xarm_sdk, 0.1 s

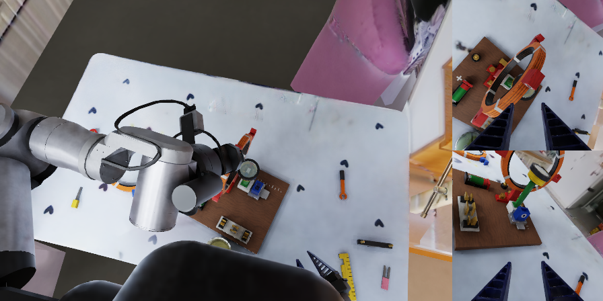R 201 -196 143, 74 58 -32, 65 -52 56, 35. L 362 33 288, 52 -22 -83, 37 -82 44, 34. Camera 140 -12 915, 36 8 -93, 23 -97 0
right.set_servo_cartesian([201.2, -196.1, 143.2, 119.9, -49.8, 104.4])
right.set_gripper_position(289)
left.set_servo_cartesian([361.9, 33.1, 288.3, 151.8, -20.2, 34.6])
left.set_gripper_position(276)

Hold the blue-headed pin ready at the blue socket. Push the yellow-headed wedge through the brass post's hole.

right.set_servo_cartesian([194.1, -203.9, 137.3, 122.5, -51.6, 100.0])
right.set_gripper_position(290)
left.set_servo_cartesian([362.1, 38.1, 285.6, 150.7, -13.7, 42.4])
left.set_gripper_position(283)
